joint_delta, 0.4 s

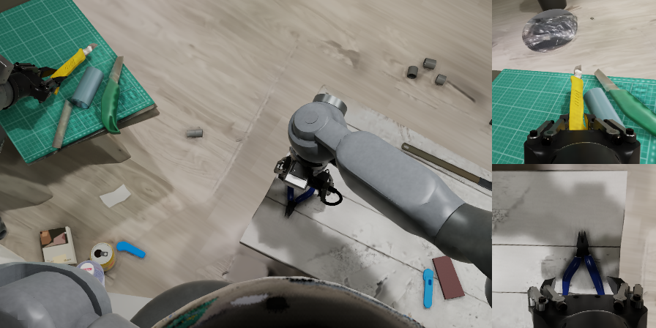R joints 16 90 -76 70 -21 21 -68, 437 117 15, 2 0 -100, -12 99 0, 78. L joints 120 -30 -72 -84 -46 17 22, 355 697 84, 67 12 -73, -6 -98 -21, 22. Camera 82 35 1029, 31 19 -93, 53 -85 0

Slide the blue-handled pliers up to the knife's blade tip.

R496504500492498500502456 L558480473404593458475478
